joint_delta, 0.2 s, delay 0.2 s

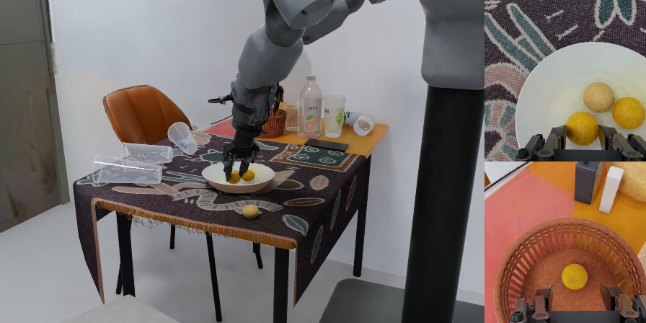R joints 9 49 -73 54 148 1 55, 634 -466 78, 28 -40 -87, -82 -57 0, 54. L joints -5 -49 78 -83 -83 29 -13, 506 123 33, 34 -27 -90, -62 -78 0, 37. Camera -13 1267 493, 38 -87 -31, -92 -40 0

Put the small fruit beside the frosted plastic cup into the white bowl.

R500500500500500500500501 L478480542512472476495494
